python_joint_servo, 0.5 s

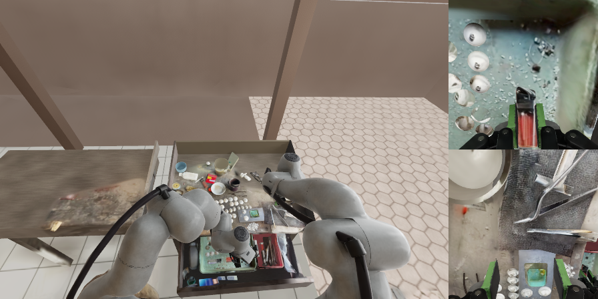R joints 3 11 1 -125 1 136 82, 554 -265 137, 0 0 -100, -98 -21 0, 62. L joints -23 45 -19 -127 54 163 -10, 308 -69 -123, -1 0 -100, -98 -18 0, 21. Camera -46 10 1099, 70 2 -71, 7 -100 3
right.servo_j([0.047, 0.197, 0.024, -2.181, 0.011, 2.375, 1.431])
right.gripper.move(0.062)
left.servo_j([-0.404, 0.788, -0.329, -2.224, 0.938, 2.846, -0.167])
left.gripper.move(0.021)

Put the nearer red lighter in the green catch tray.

left.servo_j([-0.435, 0.815, -0.294, -2.204, 0.966, 2.875, -0.199])
left.gripper.move(0.000)
